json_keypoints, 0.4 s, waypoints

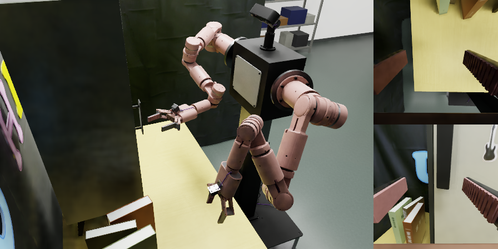R 506 126 479, 92 38 9, 38 -92 0, 81. L 389 451 292, 27 2 -96, 1 -100 -2, 81. Camera 691 1009 1090, -28 -78 -56, -94 34 0
{"right": {"points": [395.4, 80.9, 468.3, 486.5, 173.4, 479.0, 525.2, 79.6, 479.1]}, "left": {"points": [356.6, 448.4, 407.4, 389.6, 400.2, 290.9, 388.4, 501.6, 292.8]}}

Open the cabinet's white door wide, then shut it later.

{"right": {"points": [421.0, 78.7, 469.2, 512.8, 170.5, 479.5, 550.8, 76.5, 479.5]}, "left": {"points": [357.6, 447.9, 407.9, 390.8, 399.6, 291.6, 389.8, 501.0, 293.4]}}
